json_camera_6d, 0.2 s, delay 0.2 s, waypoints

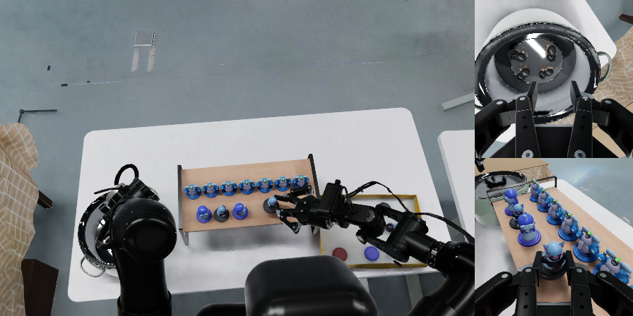R 108 126 1133, -81 -13 57, 41 -82 40, 31. L -309 208 1106, -26 43 86, -64 59 -49, 45. Camera 1278, -2 -44 -90
{"right": {"position": [0.108, 0.126, 1.133], "rotation": [-0.420, -0.553, -0.720, 0.405, -0.824, 0.396], "gripper": 0.031}, "left": {"position": [-0.309, 0.208, 1.106], "rotation": [0.724, 0.680, -0.115, -0.637, 0.595, -0.490], "gripper": 0.045}}

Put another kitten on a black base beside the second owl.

{"right": {"position": [0.076, 0.136, 1.145], "rotation": [-0.440, -0.505, -0.742, 0.280, -0.863, 0.422], "gripper": 0.012}, "left": {"position": [-0.309, 0.208, 1.106], "rotation": [0.721, 0.683, -0.117, -0.640, 0.592, -0.489], "gripper": 0.045}}
